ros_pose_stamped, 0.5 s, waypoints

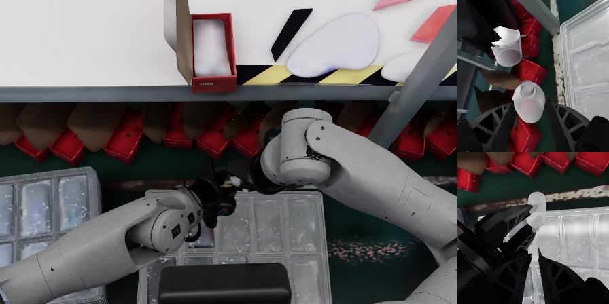R 342 -65 225, 11 28 -95, -10 -95 -29, 13. L 391 -49 152, 58 -62 -54, -71 -6 -70, 33. Camera 1 13 1117, 42 -4 -90, -2 -100 4
right_pose: {position: {x: 0.3421, y: -0.0650, z: 0.2252}, orientation: {x: -0.987, y: 0.056, z: -0.048, w: 0.143}}
right_gripper: {position: 0.0129}
left_pose: {position: {x: 0.3907, y: -0.0492, z: 0.1524}, orientation: {x: -0.547, y: 0.685, z: -0.480, w: 0.038}}
left_gripper: {position: 0.0333}

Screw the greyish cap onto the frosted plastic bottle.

right_pose: {position: {x: 0.3450, y: -0.0648, z: 0.2150}, orientation: {x: -0.989, y: 0.055, z: -0.045, w: 0.127}}
right_gripper: {position: 0.0000}
left_pose: {position: {x: 0.3905, y: -0.0494, z: 0.1523}, orientation: {x: -0.547, y: 0.685, z: -0.480, w: 0.038}}
left_gripper: {position: 0.0000}
